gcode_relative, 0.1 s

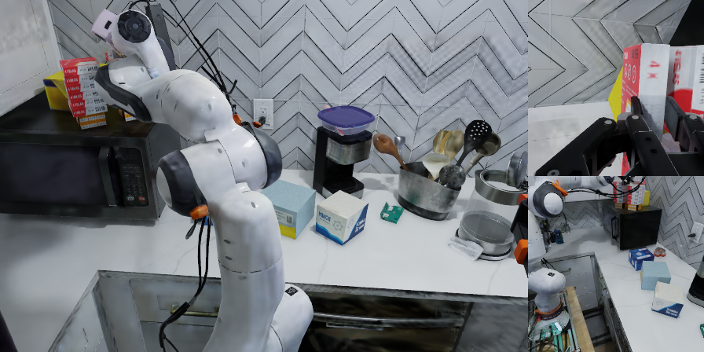R 703 355 540, 88 30 -37, -32 -20 -93, 26. Camera -502 21 835, 86 -5 -51, -5 -100 1

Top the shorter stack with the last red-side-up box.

G91 G1 X0.0 Y0.0 Z0.0 A0.0 B0.0 C0.0 S0.0
